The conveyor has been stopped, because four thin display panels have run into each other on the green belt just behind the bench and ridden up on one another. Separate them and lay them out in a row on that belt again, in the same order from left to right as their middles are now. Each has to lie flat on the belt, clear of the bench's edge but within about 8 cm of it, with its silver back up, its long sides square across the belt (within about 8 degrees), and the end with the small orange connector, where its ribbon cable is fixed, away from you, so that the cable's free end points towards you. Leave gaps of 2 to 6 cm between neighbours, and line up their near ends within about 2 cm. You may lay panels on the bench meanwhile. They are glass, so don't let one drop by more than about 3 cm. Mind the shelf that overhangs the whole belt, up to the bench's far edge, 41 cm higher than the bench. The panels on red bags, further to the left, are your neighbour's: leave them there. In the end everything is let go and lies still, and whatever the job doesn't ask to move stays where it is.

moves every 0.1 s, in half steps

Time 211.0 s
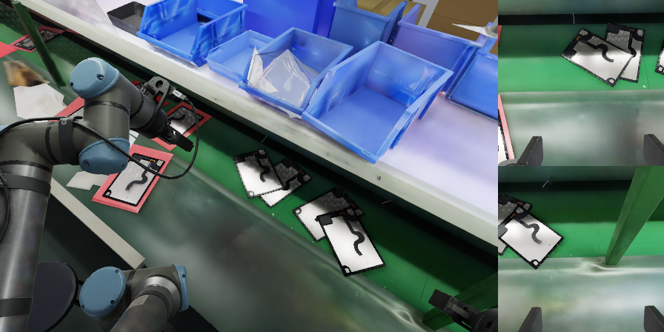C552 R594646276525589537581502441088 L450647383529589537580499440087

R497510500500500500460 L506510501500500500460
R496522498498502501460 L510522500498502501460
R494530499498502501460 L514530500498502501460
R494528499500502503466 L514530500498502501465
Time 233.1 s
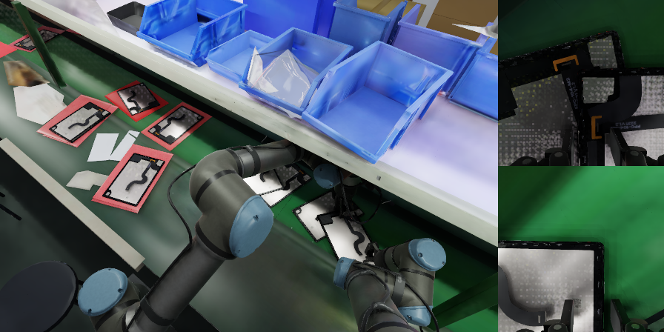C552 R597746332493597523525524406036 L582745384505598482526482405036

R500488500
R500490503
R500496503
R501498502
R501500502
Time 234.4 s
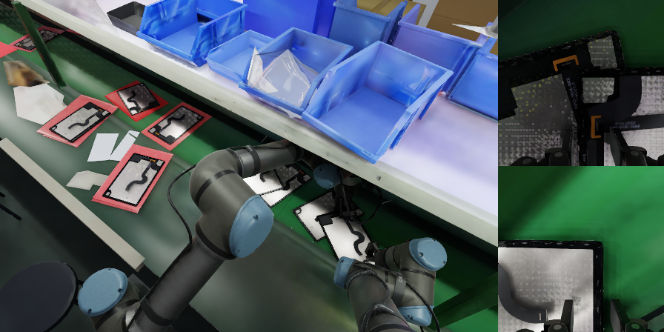C552 R597745332493597523525524406036 L582745384505598482526482405036

R501500502500500500482 L500502500500502500486
R501500502500500500483 L500500500500500500486
hold
hold
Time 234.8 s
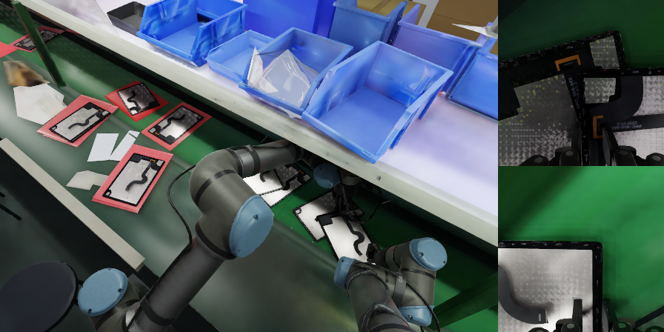C552 R597745332493597523525524406020 L582745384505598483526482405022

L500502497
L500502497
L500502497
L500502497
L500502497
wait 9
R498496504 L501500494
R499492506 L503498493
R499482506 L503480493
R498472504 L503462493
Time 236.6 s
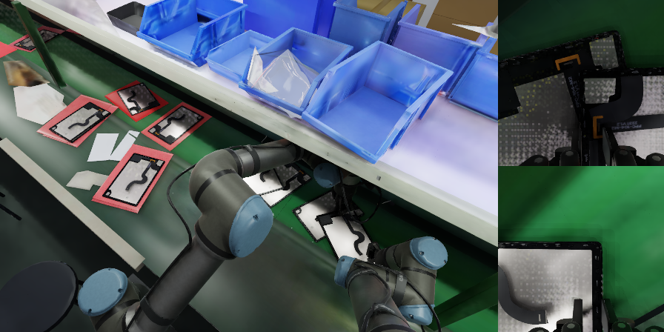C552 R597744332493597522525523406020 L582743384505598483527482405022

R498476504 L503466493
R496486505 L503484493
R497496507 L503498493
R497496507 L503498493
R499496506 L503500493
R499496506 L503500493
R499496506 L503500493
R499496506 L503500493
R490496497503502500500 L500500486498504501500
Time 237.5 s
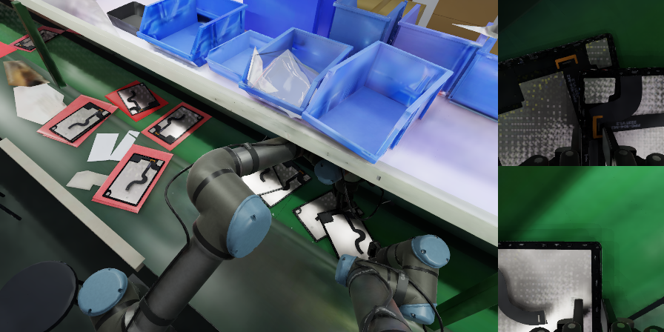C552 R597742332493597522525523406019 L582740384505598483526482405022

R482496488503506500500 L497500478498506501500
R475494481501508502500 L494500470500510500500
R473494482500508500500 L493500469500508500500
R473494482502506499500 L494500470500508500500
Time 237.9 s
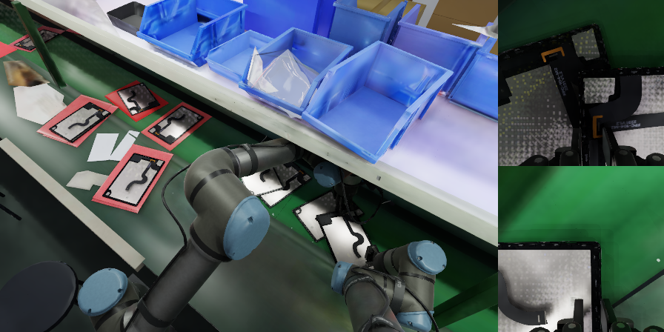C552 R594742328494597522521523405018 L581740381504598483523482404022

R473494482502506499500 L494502470498508501500
R479492488 L494502475500508500500
R479494488503506500500 L493502473500508500500
R478494486503506500500 L495500472499508498500
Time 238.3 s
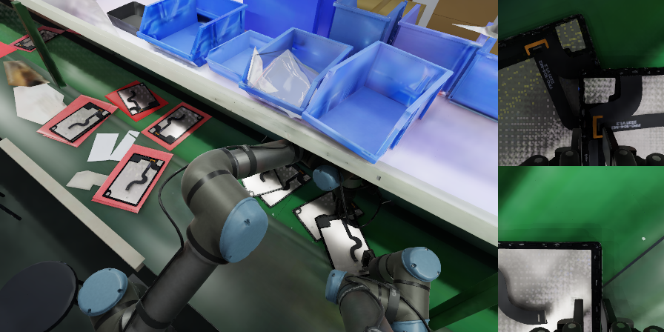C552 R590742324495597522518523404018 L579740378503598483519483403022

R476494483503508500500 L493500469497508500500
R476494483502506499500 L493500469497508500500
R476496483502508499500 L493502469498508501500
R476494483502508499500 L494502467500510500500
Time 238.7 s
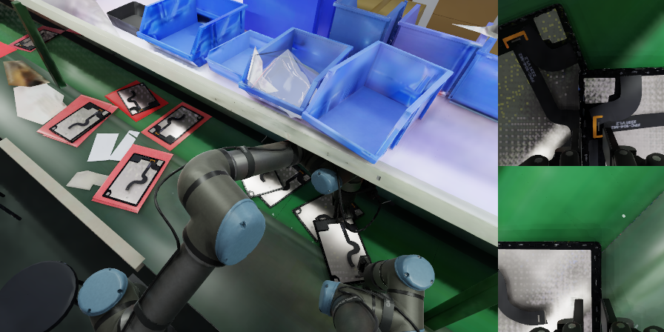C552 R585742319497597523512523403018 L577740373503598482514482403022

R479494488503506500500 L495502472500508500500
R478494486503506500500 L495502472498508501500
R478494486503506500500 L494502470498508501500
R476494483502508499500 L493502469498508501500
